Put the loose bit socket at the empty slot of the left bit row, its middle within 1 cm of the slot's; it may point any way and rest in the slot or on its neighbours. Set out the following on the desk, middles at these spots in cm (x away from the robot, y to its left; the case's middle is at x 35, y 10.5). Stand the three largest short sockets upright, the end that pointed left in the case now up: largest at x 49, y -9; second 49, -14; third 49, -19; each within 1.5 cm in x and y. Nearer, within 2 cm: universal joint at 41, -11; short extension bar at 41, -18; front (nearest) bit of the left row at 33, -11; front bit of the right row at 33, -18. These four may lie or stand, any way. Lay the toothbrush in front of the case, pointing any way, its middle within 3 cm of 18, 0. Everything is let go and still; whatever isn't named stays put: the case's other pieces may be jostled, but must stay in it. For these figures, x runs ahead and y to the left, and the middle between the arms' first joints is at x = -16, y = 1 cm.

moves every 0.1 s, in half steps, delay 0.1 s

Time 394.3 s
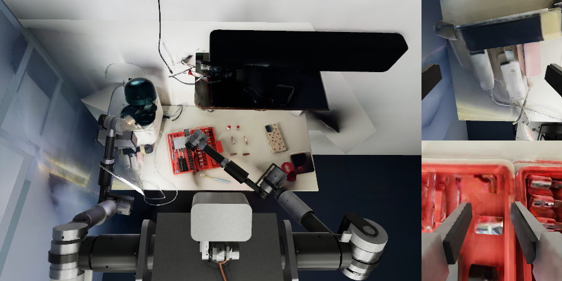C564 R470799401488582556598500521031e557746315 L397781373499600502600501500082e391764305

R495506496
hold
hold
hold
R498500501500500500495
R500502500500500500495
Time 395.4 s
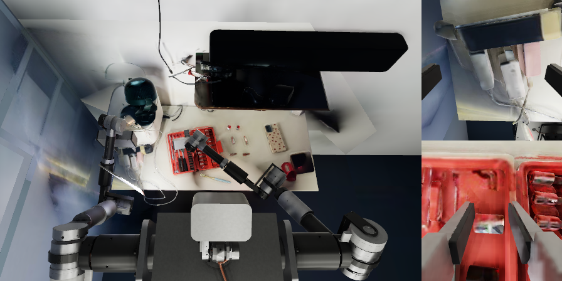C564 R470800401488582556598500521026e556747314 L397781373499600502600501500082e391764305

R500500500500500500507
hold
hold
hold
R490498499500486500500
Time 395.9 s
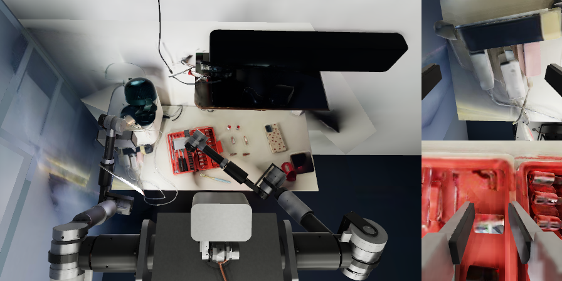C564 R470800401488582556598500521026e557747314 L397781373499600502600501500082e391764305

R480496497500472500500
R480498497500470500500
R483498498500470500500
R493498499500484500500
Re507496510
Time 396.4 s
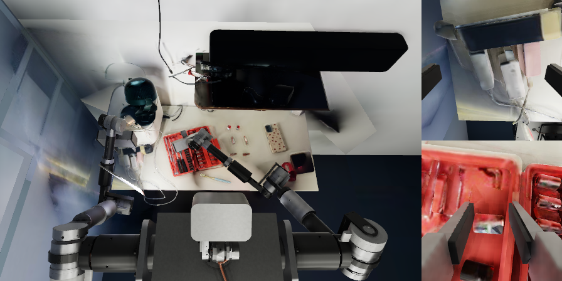C564 R465800399475582551591501542027e560748316 L397781373499600502600501500082e391764305

Re505496509
hold
hold
R500498500500500500514
hold
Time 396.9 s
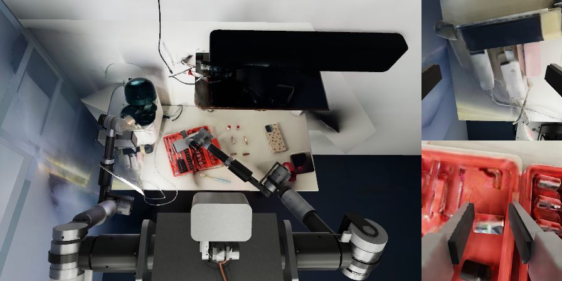C564 R465800399475582551590501543032e561748317 L397781373499600502600501500082e391764305

R500500500500500500493
R500502500500500500493
hold
hold
hold
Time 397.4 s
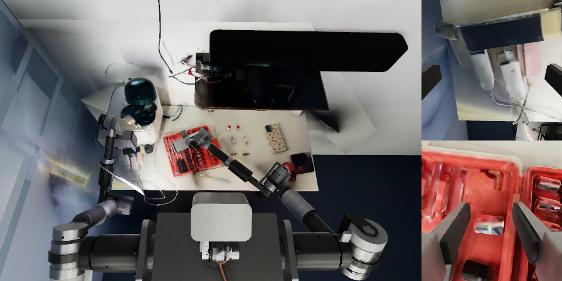C564 R465800399474582551590501543033e562748316 L397781373499600502600501500082e391764305

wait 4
R507500496511512503495
R512500493523524508495
R506504490513512507500
R501504493
hold
hold
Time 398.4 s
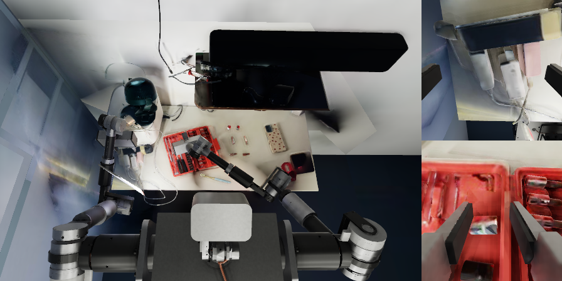C564 R466799399477575562594501534029e564752313 L397781373499600502600501500082e391764305

hold
R503502494
R505504488
R505504493
hold
hold
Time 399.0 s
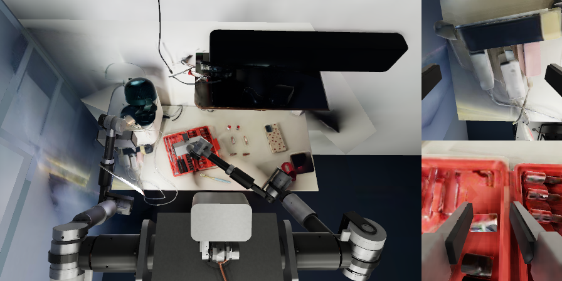C564 R467799397476575562594501534029e564753312 L397781373499600502600501500082e391764305

hold
hold
R497498495
R493496490
R494498494
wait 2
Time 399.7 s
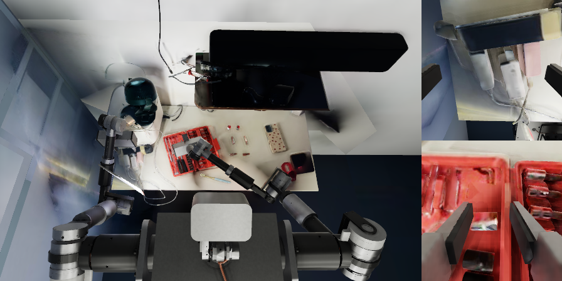C564 R467799397477575562594501534029e564753312 L397781373499600502600501500082e391764305

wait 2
R504504500
R509510500
R507508501
R503502501
hold
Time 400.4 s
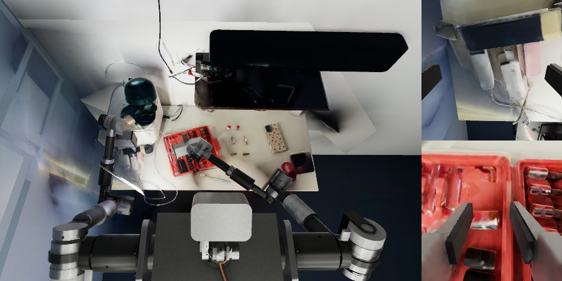C564 R467799396476574562594502534029e565754311 L397781373499600502600501500082e391764305

hold
hold
hold
hold
R503502501499500498495
R503500501500500500495
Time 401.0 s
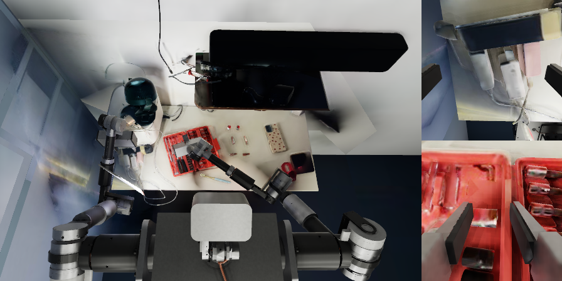C564 R467799396476575562594501534027e565754311 L397781373499600502600501500082e391764305

R500500500500500500493
R500502500500502500495
R500500500502500499493
R500500500500500500495
R500500500500500500493
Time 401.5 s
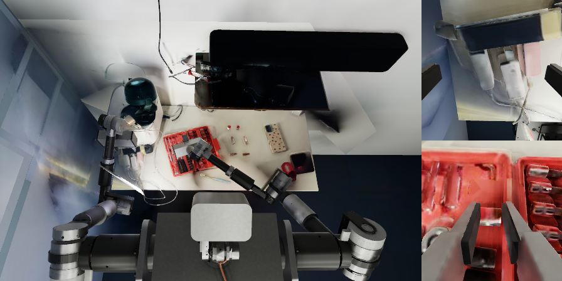C564 R467799396476575562594501534016e565754311 L397781373499600502600501500082e391764305

R501500502500500500495
R503500501500500500495
R500500500500500500495
R501500502500500500495
R500500500500500500495
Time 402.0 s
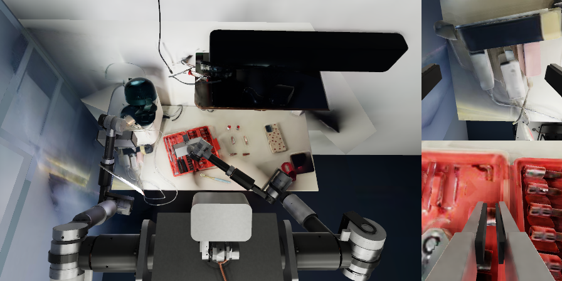C564 R467799396477575562594501534004e565754311 L397781373499600502600501500082e391764305

hold
hold
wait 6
R500500500500500500529
R500500500500500500529
R500502500500500500509
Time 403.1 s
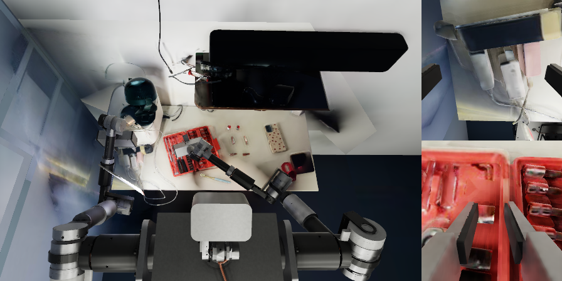C564 R467800396477575562594501534025e565754311 L397781373499600502600501500082e391764305

hold
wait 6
R499488498
R498476496
R496484497
R497496499
